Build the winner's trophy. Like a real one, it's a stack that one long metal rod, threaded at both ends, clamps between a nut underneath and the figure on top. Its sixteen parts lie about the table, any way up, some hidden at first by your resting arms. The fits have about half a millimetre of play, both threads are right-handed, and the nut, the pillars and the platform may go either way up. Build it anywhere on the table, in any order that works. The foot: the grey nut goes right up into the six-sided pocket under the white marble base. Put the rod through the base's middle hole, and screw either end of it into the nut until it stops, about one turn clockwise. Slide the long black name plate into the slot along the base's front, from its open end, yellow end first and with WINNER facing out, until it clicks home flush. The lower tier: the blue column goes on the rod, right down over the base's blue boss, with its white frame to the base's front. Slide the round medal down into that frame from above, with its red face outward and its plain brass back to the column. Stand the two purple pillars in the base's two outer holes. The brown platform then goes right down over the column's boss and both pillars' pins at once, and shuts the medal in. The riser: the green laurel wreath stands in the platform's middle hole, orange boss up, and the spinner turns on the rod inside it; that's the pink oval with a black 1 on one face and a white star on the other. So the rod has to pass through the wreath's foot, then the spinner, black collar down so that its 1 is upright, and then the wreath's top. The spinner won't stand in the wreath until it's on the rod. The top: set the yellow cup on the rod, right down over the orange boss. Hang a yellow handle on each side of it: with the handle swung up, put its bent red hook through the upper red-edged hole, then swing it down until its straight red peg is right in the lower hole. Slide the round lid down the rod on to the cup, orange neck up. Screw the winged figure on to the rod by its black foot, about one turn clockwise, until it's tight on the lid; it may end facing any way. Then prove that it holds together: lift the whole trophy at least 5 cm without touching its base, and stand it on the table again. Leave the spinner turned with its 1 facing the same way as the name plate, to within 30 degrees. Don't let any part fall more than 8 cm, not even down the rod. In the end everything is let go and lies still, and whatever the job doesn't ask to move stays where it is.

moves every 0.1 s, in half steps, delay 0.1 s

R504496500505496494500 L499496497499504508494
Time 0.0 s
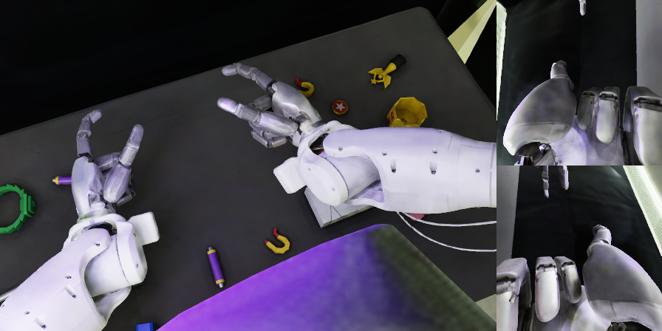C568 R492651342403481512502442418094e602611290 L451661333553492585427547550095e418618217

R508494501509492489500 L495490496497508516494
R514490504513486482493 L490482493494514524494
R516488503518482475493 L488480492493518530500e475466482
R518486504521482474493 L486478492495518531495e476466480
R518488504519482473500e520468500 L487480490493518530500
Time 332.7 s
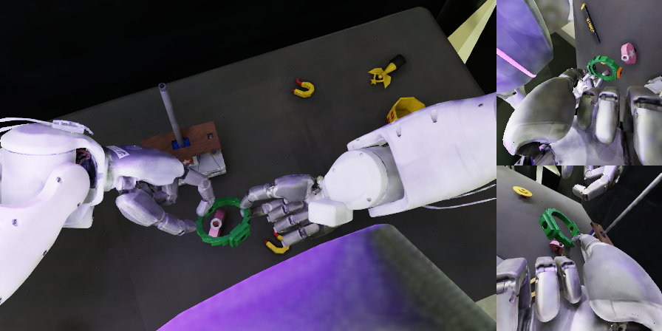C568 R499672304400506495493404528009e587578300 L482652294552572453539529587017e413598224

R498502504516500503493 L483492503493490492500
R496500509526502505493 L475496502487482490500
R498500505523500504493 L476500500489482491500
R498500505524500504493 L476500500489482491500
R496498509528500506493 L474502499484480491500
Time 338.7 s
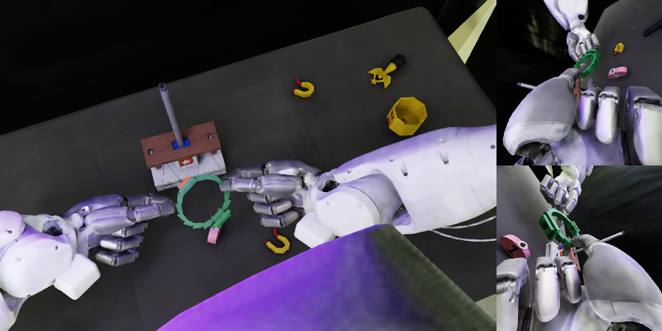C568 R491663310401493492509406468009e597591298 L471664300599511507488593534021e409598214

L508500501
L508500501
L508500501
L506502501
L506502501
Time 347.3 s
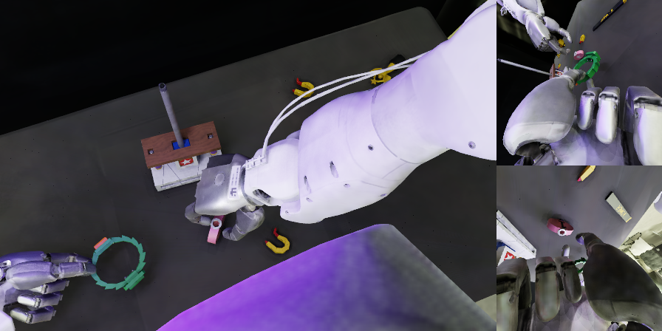C568 R488678297490598482587500450025e550562293 L440677280596529504471594517011e406587207

R496504494513488495500
R496506494519484493500e495502498
R496504494515484496500e508508506
R497506497515488496500
R495506496518486495500
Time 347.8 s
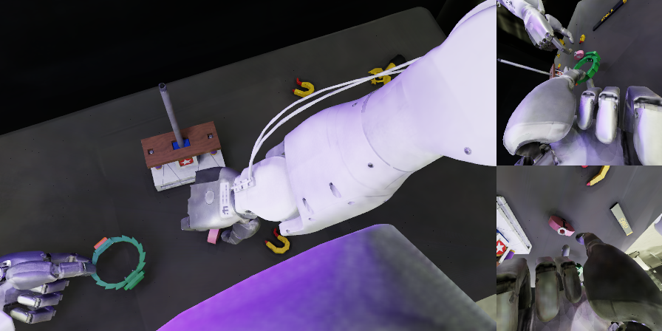C568 R486679296496600496593503463025e549562292 L440677280596529504471594517011e406587207

R496504494516484494500e503506503
R499504497511490496500e524514515
R499504497510492498500
R497504497512488497500
R497504497515486496500e503510503 Le501492507
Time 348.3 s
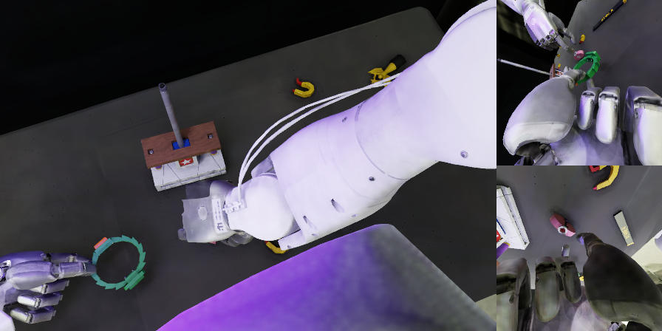C568 R486680295499600508596503474025e548563293 L440677280596529504471594517011e406587207

R497504497513490495500e517516512 Le503492508
R498504495512490497500
R498504495513488495500
R497504497513488495500e502512505
R497504497512488497500e516520514
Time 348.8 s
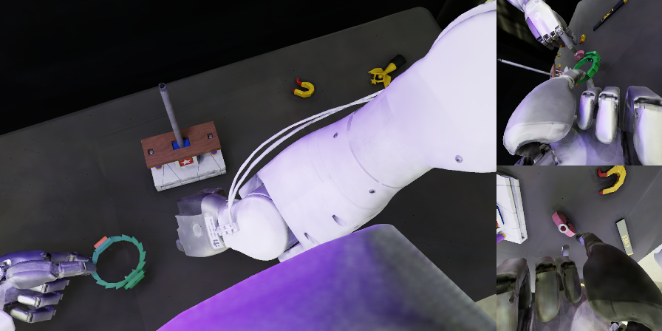C568 R485681294501598519599502484025e547565293 L440678280596529504471594517011e406586208

R499504497511490496500
R497504497511490496500
R497502497507494499500e508512506
Re516512509
hold
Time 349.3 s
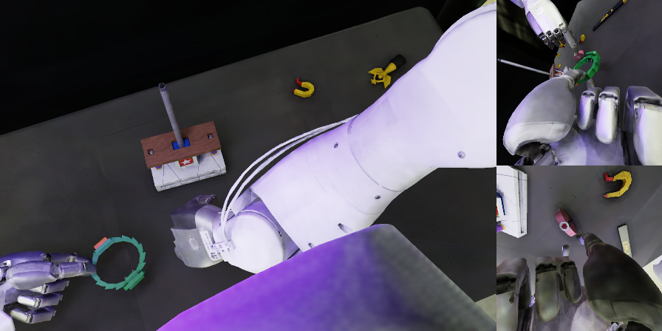C568 R484682293502597526599501490025e549567294 L440677280596529504471594517011e406586208

hold
hold
R501508503
R500514504
R500516504e518530513
R499512502e526532516
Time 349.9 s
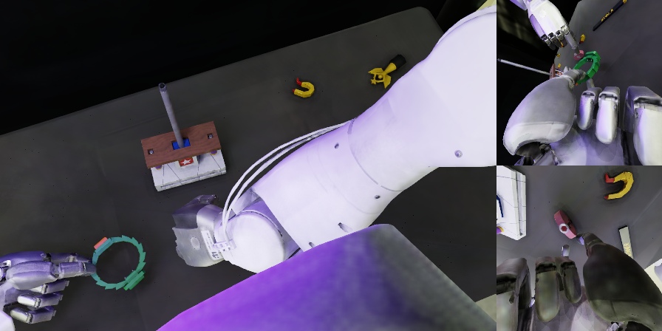C568 R484684293502596526600501490025e550570295 L440677280596529504471594517011e406586208

R503512503
R501512503
R501512503
R499510502e517524510
R499510502e522526510
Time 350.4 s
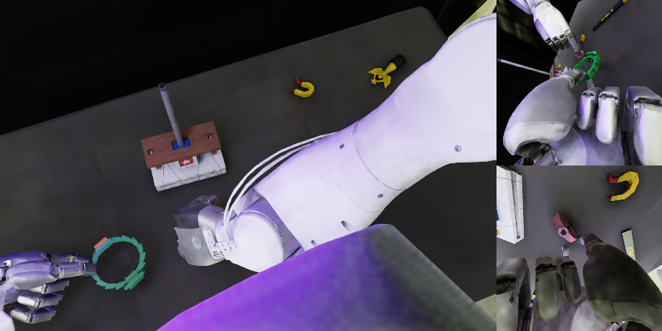C568 R484687294502596526600501490025e552575297 L440677280596529504471594517011e406586208

R504508502
R502506501
R499506502
R499506502
R500506500e513518506
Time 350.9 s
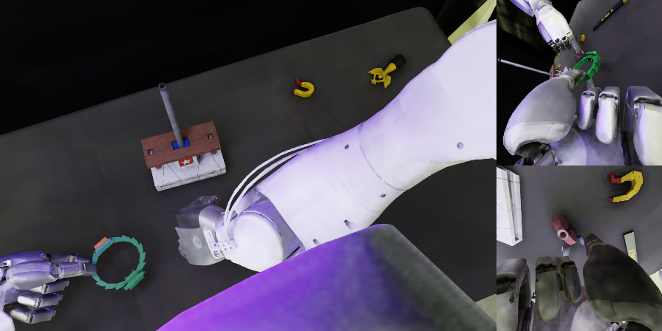C568 R485689295502596526599501490025e555579299 L440677280596529504471594517011e406586208

R500508500e517520506
R501508503
R501506503
R501506503
R500508500
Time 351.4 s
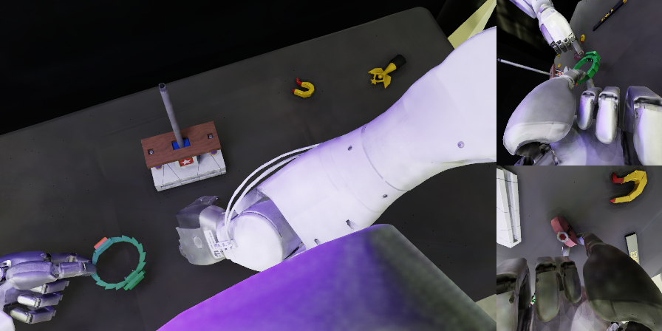C568 R485690295502596526599501489025e557581299 L440677280596529504471594517011e406586208

R500508500
R500506500e510514502
Re512514503
R502502501500498500473
R500502500500498500473
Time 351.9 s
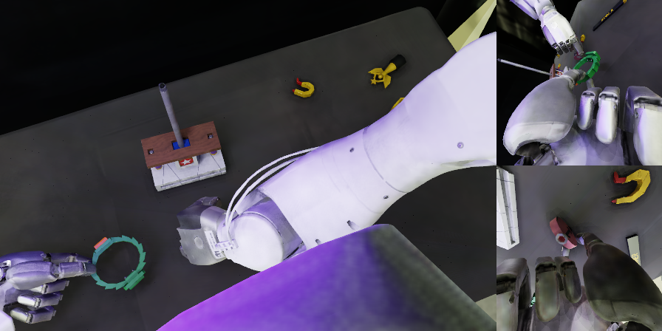C568 R485692295502596526600501490014e558583300 L440677280596529504471594517011e406586208

R500500500500500500489
R500500500500500500489
R500500500500500500489
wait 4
R497478503
R495454506500498500490
R490426513500496500490
R485410518500494500490
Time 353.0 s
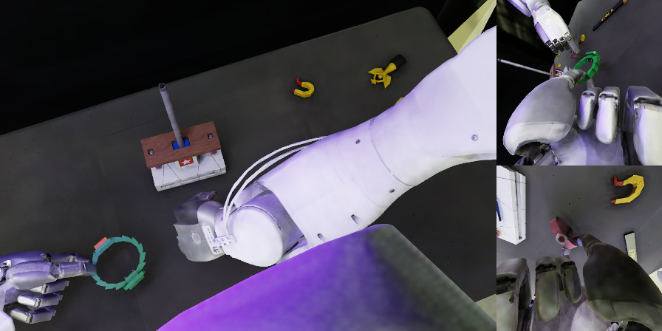C568 R484683296501597526600501492014e560577299 L440677280596529504471594517011e406586208

R481404522502494501490
R478406523500494500490
R478406523500492500490
R478404523502492501490e509436480
R478404523502494501490e505438478
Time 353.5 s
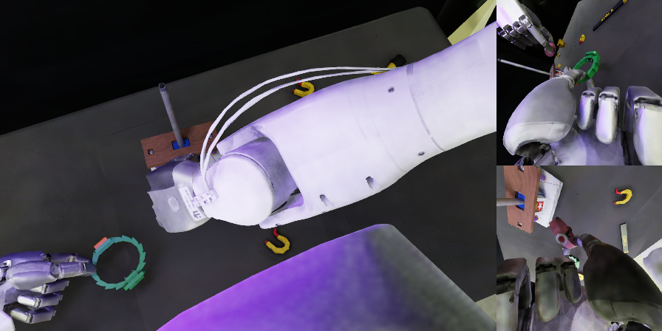C568 R478655303499596526600501499014e565560296 L440677280596529504471594517011e406586208

R478406523500492500490
R478406523500492500490
R477404522500492500490
R478404523500492500490
R478406523502494501490
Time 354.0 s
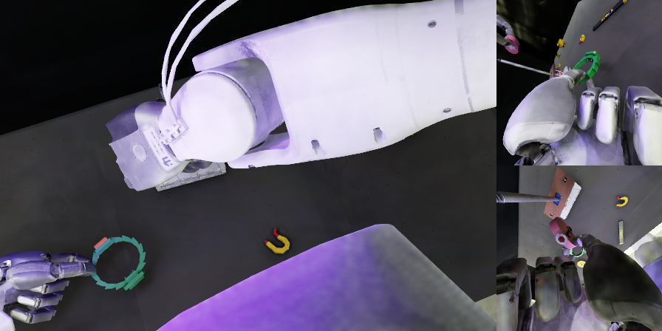C568 R472629309497596526600501507014e566549291 L440677280596529504471594517011e406586208

R484430517502496501490
R489454510500496500490
R496480505e493486490
R499494502e494490493
hold
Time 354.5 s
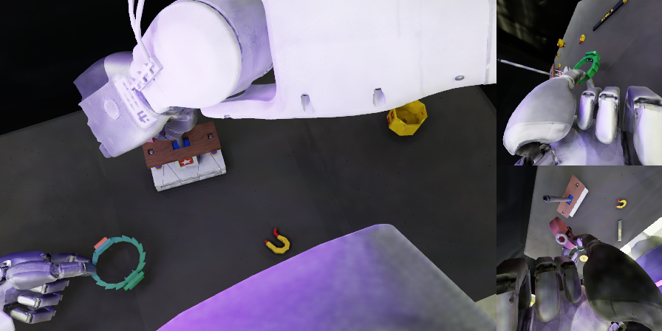C568 R470621311497596526600501509014e566545289 L440677280596529504471594517011e406586208

hold
hold
L493476530510502507492e500494500
L479408605537504519492e501478503
L463312679570506534492e501460503
L457226707592504544492e501450498
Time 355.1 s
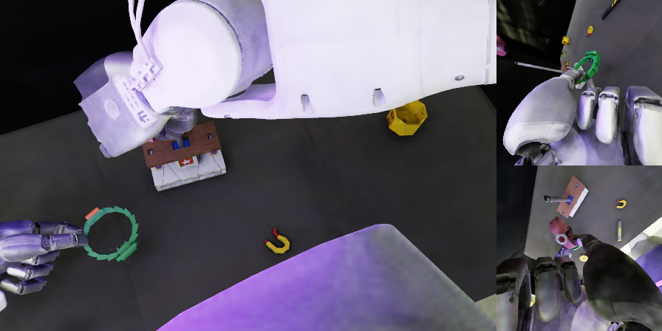C568 R470621311497596526600501509014e566545289 L435657302591540510459580543011e406582208

L476324616556500527492e502470496
L479310589555498525492e502470495
L475250594568498533492e503464493
L484288563556498526492e502470495
L494420519520498509492e502490496
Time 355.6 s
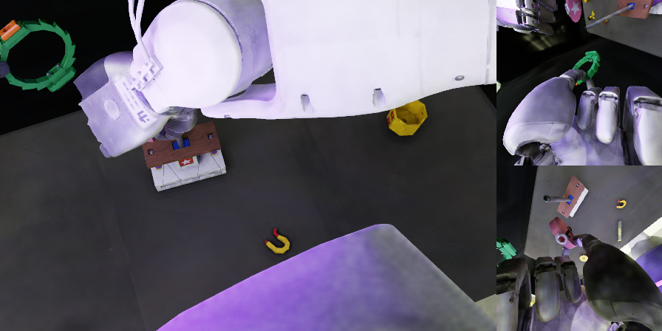C568 R470621311497596526600501509014e566545289 L429599329578550539443530576011e406574207

L498488504
hold
hold
hold
L505498502503502503492e501502503
L520492509507512508492e503502512
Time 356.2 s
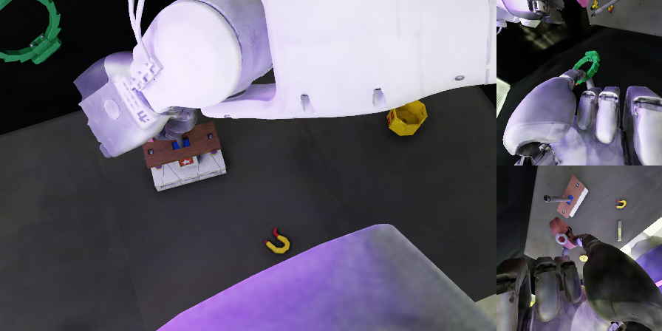C568 R470621311497596526600501509014e566545289 L429597330577550540442528577010e407573209

L541486516513526515492e506504529
L559484520517536521492e511510543
L573488518518542524492e515514549
L579496514517546525492e519518555
L582504509513548524492e524522559
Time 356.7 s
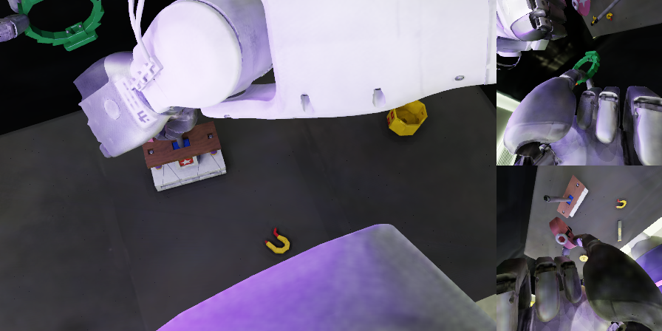C568 R470621311497596526600501509014e566545289 L447594334576562519473504596010e411577220

L578514503509546519492e526526558
L569520498506542516492e526530554
L557524495501536512492e527530547
L547524493499530506492e525526538
L535520492498522504492e520520529
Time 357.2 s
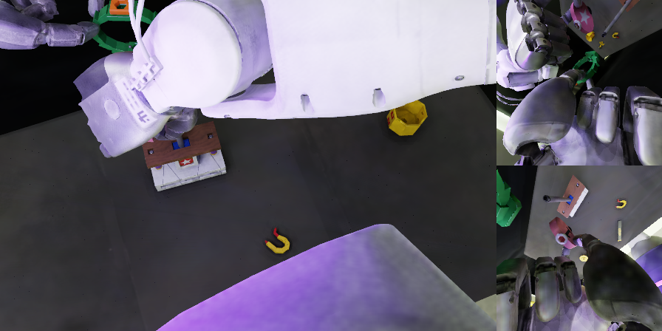C568 R470621311497596526600501509014e566545289 L462598333571570498505499600010e416582231

L520512496498512504492e512512517
L507504499e506504507
hold
hold
hold
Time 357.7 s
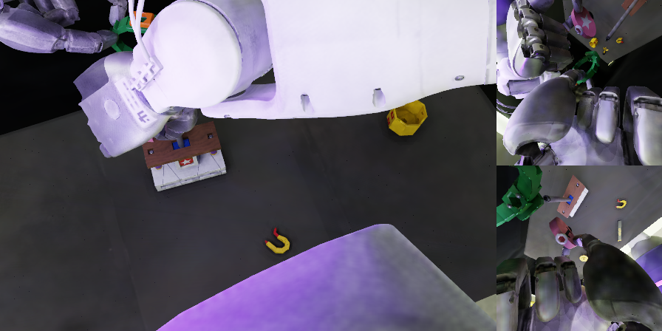C568 R470621311497596526600501509014e566545289 L464600333570571493510500600010e418584233

hold
L500504500501500498492
L497506501501498498492
L497506503501496498492
L497506503501496498492
L499506502501496498492
L499506502
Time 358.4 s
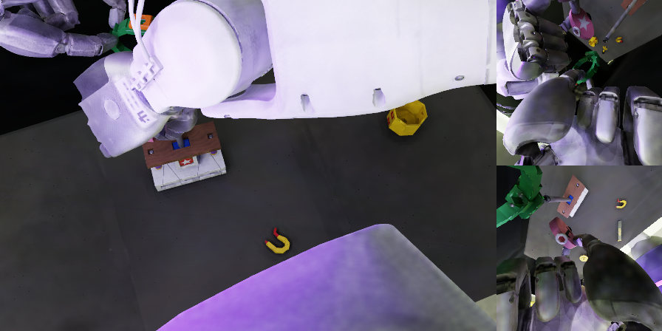C568 R470621311497596526600501509014e566545289 L464601333571570496507499600010e418585233

L499508502
L500508500
L500508500
L500504500
L500504500
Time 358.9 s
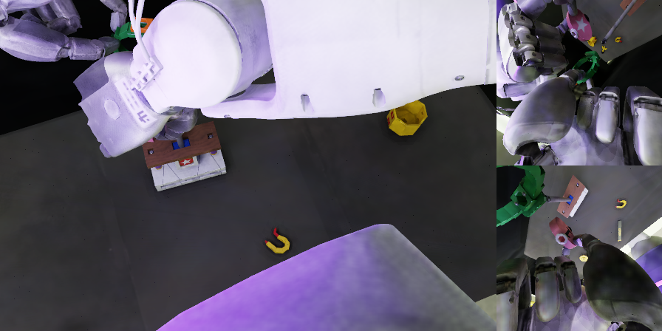C568 R470621311497596526600501509014e566545289 L464603333571570496507499600010e417586232

L500506500
L500508500
L500508500
L500504500
L500504500
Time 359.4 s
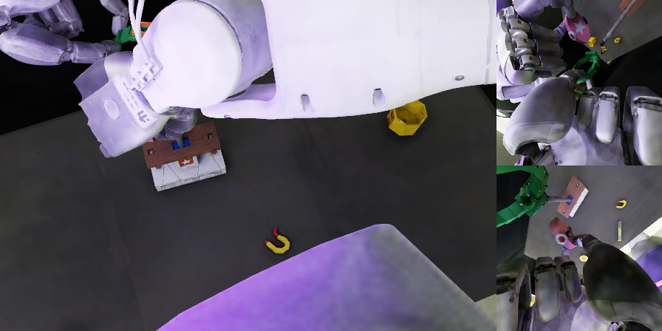C568 R470621311497596526600501509014e566545289 L464604333571570496507499600010e417587232

L500506500
L500508500
L500508500
L500506500
L500506500
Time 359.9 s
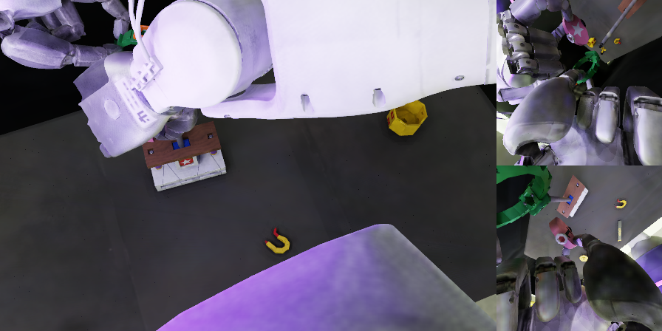C568 R470621311497596526600501509014e566545289 L464606333571570496507499600010e417588232

L499506502
L499508502
L500508500
L500504500
L500504500
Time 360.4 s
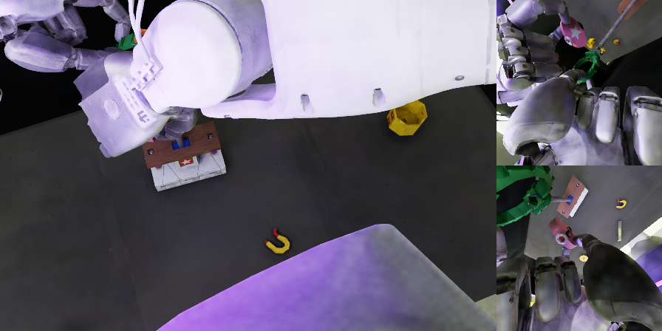C568 R470621311497596526600501509014e566545289 L464608333571570496507499600010e417588232

L500506500
L500508500
L500508500
L500506500
L500504500
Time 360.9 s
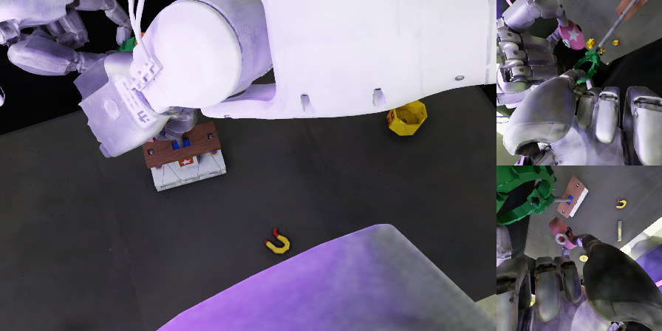C568 R470621311497596526600501509014e566545289 L464609333571570496507499600010e417589232

L500506500
L500508500
L500508500
L500504500
L500504500
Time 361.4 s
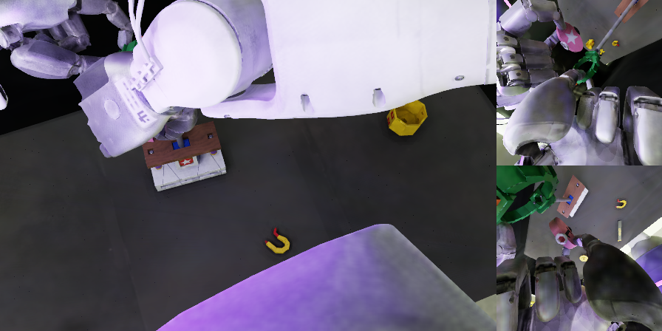C568 R470621311497596526600501509014e566545289 L464611333571570496507499600010e417589232

L500506500
L500508500
L500506500
L500506500e502514501
L500506500e502514501
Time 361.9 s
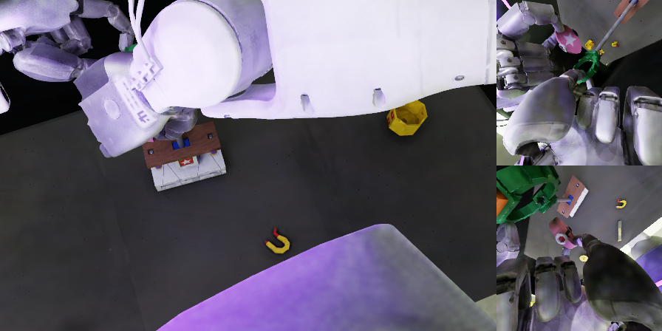C568 R470621311497596526600501509014e566545289 L463612333571570496507499600010e417590232

L500510500
L500508500
L500508500
L499506502
L500504500
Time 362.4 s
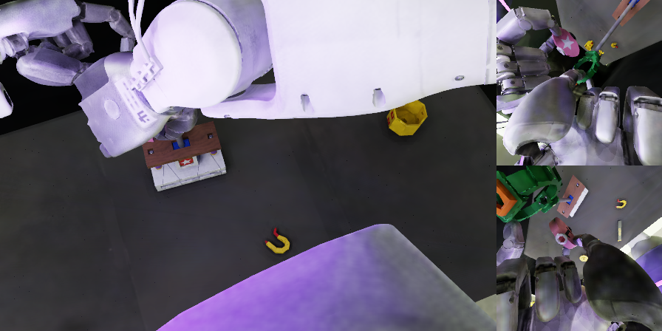C568 R470621311497596526600501509014e566545289 L463614333571570496507499600010e417592232

L501506498
L501508498
L500506500
L500506500
L500506500
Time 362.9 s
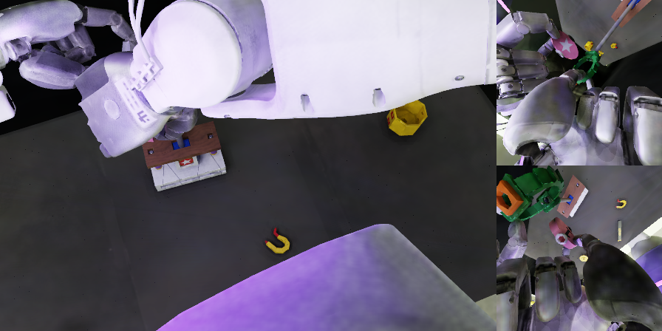C568 R470621311497596526600501509014e566545289 L464616333571570496507499600010e417593231

L501508498
L501506498
L500506500
L500506500
L500508500
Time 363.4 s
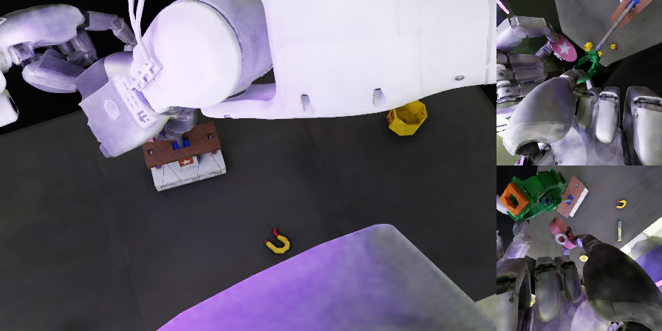C568 R470621311497596526600501509014e566545289 L464617333571570496507499600010e417593231

L502506501
hold
hold
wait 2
R499500502
R500500504500502500490
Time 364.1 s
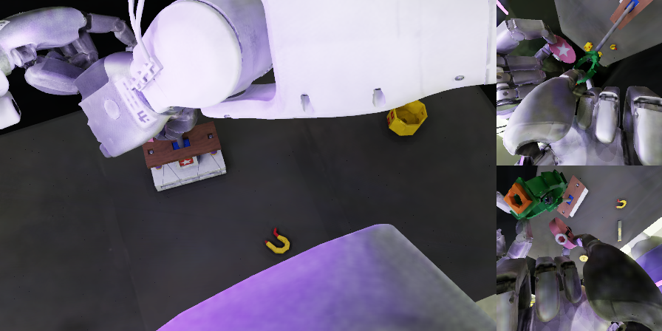C568 R470621311497596526600501509014e566545289 L464618333571570496507499600010e417594231

R501500507500504500490
R500500509
R500502504501502498490
R500502504499502497490
R501500507499504497490
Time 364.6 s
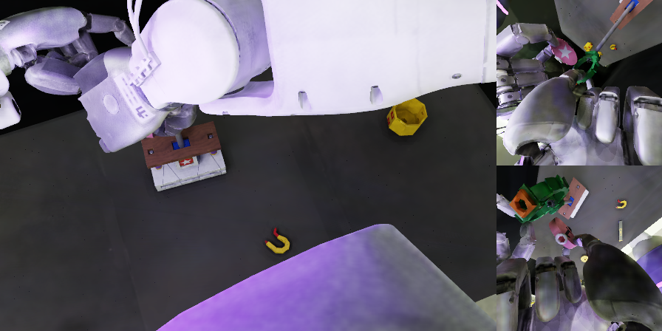C568 R470621313498596526600500507013e565545289 L464618333571570496507499600010e417594231

R501500507
R501500507500504500490
R500502504
R500502504e494494495
R501500507e494492495
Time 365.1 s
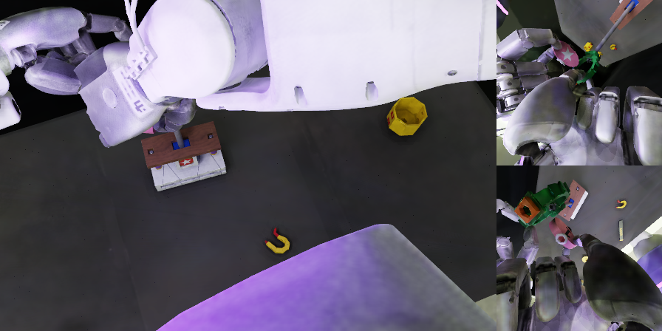C568 R470621314499597526600500504013e565545288 L464618333571570496507499600010e417594231

R500498509
R501500507
R501500507
R499500506
R499502506
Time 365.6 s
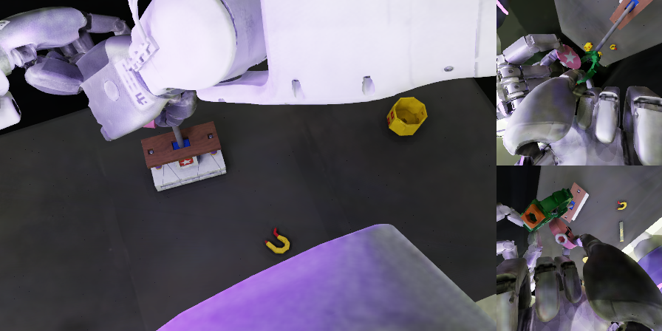C568 R470621316499596526600500504013e564545288 L464618333571570496507499600010e417594231

R502502505
R501500507
R500500509
R501502507
R502502505
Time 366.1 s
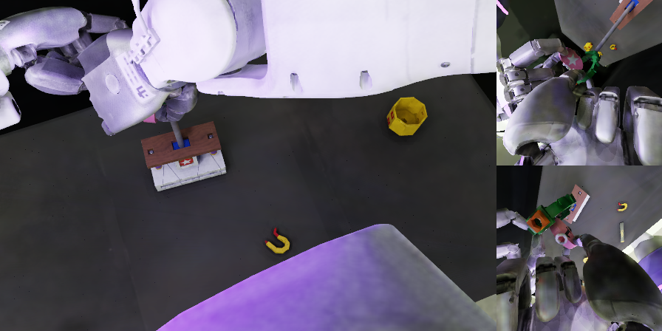C568 R470621318499597526600500504013e564545288 L464618333571570496507499600010e417594231

R502500505
R501500507e494494495
R500500509e492494494
R499500506
R501500507
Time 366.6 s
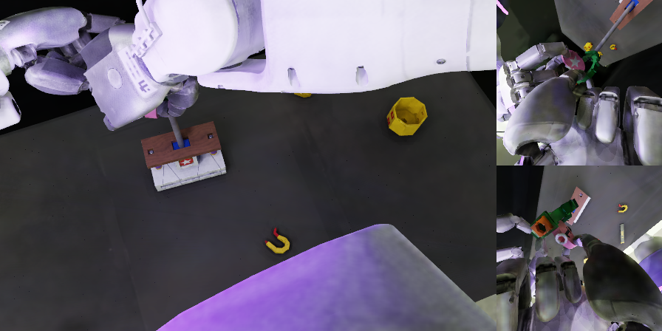C568 R471621319499596526600500504013e563545288 L464618333571570496507499600010e417594231

R500500504
R500500504
R501500507
R501502507
R501502507
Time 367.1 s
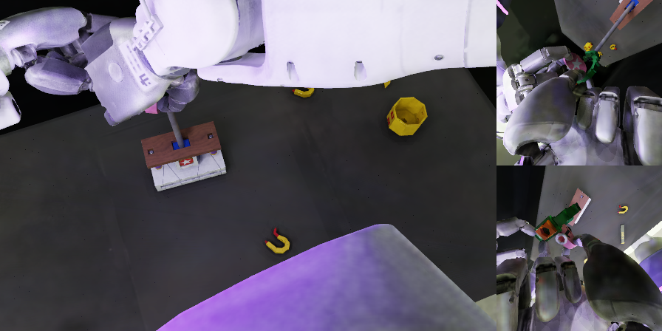C568 R471621321499597526600500504013e563545288 L464618333571570496507499600010e417594231

R501500507
R501500507
R501500507
R501502507
R499502506
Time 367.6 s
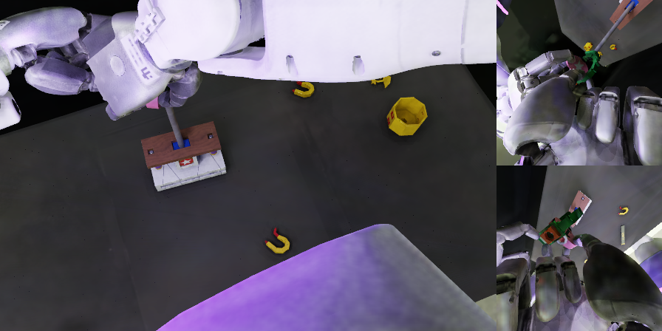C568 R471621323499597526600500504013e563546288 L464618333571570496507499600010e417594231

R499500506
R501500507
R502502505
R502502505
R501500507
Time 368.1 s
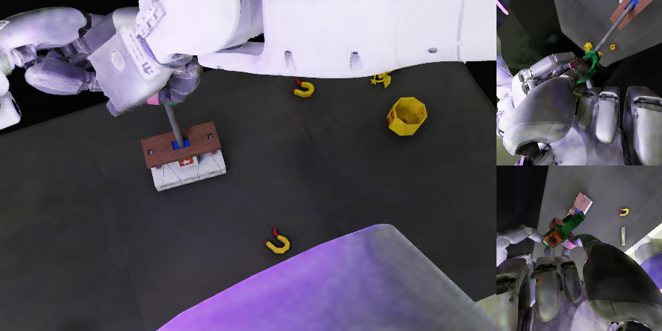C568 R471621324499597526600500504013e562546289 L464618333571570496507499600010e417594231

R501500507
R501500507
R501502507
R501502507
Re494496495
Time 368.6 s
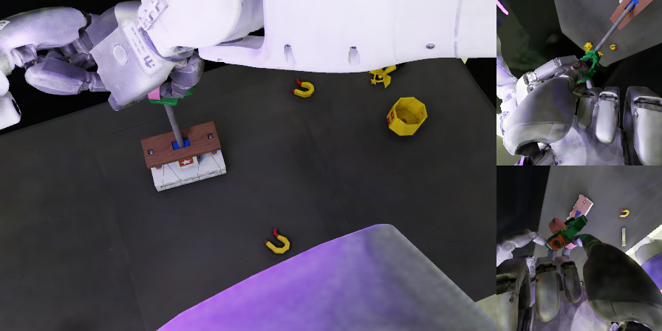C568 R471621326499597526600500504013e562547289 L464618333571570496507499600010e417594231

Re494494495
hold
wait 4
R500502500 L498500499
R500506500501502498490 L499500497503498499492
R500504500
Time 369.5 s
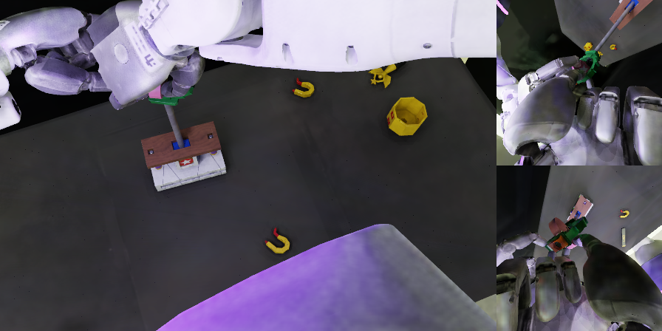C568 R471621326499596527600500504013e561546288 L464618332571570497506498600010e417594231

R501504498
R501506498
R500506500
R500506500
R500506500 L500500500
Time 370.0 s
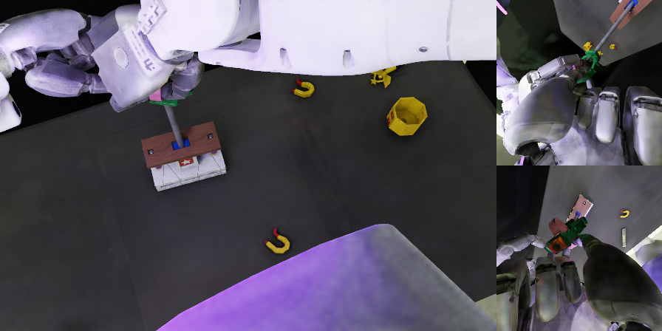C568 R471623326500596526600499503013e561546289 L464618332572570497506498600010e417594231

R500506500 L500504500
R500506500 L500506500
R500506500 L500506500
R500506500 L500506500
R500506500 L500508500
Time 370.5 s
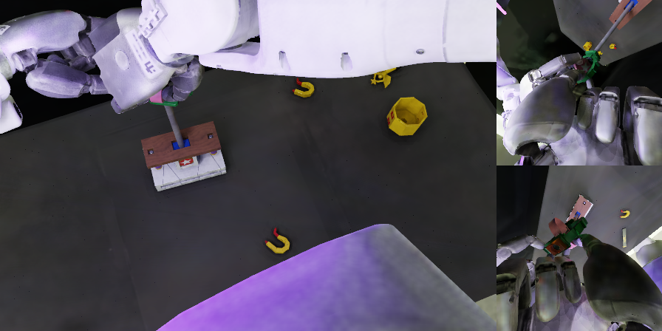C568 R471624326500596526600499503013e561547289 L464619332572570498506497600010e417594230

R500508500 L500508500
R500508500 L500508500
R500506500 L501506498
R500506500 L501506498
R500508500 L500506500
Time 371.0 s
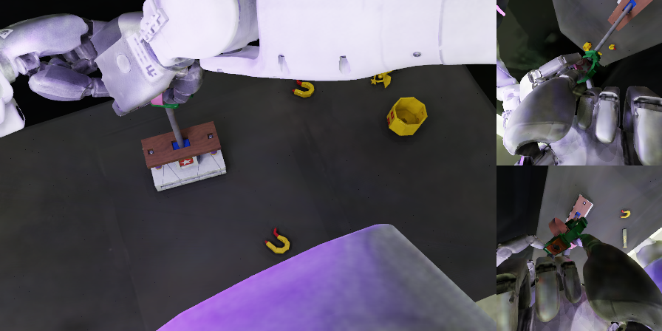C568 R471625326500596526600499503013e560548289 L464620332572570498506497600010e417595230

R500508500 L500508500
R500508500 L500508500e504514502
R500506500 L500506500e504514502
R500506500 L501508498
R500506500 L500508500
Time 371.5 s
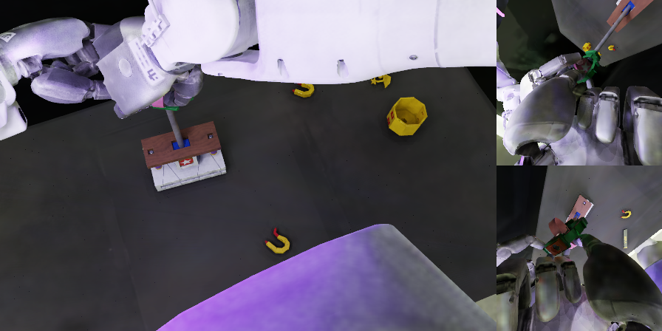C568 R471627326500596526600499503013e560548290 L464622332572570498506497600010e417597230

R500506500 L500508500
R500508500 L501508498
R500506500 L501506498
R500506500 L500506500
R502506501 L500508500
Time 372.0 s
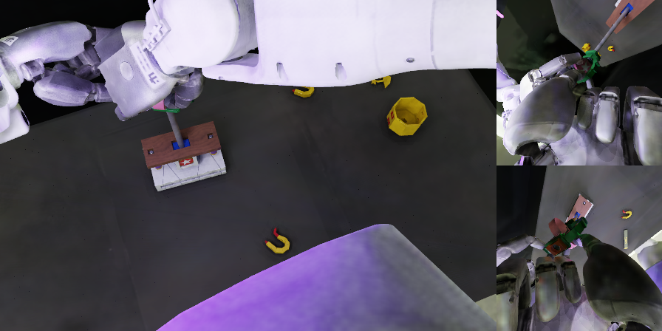C568 R471628326500596526600499503013e560549290 L464623332572570498506497600010e417597230

R502508501 L500508500
R500508500 L500508500
R500506500 L500506500
L501504498
hold
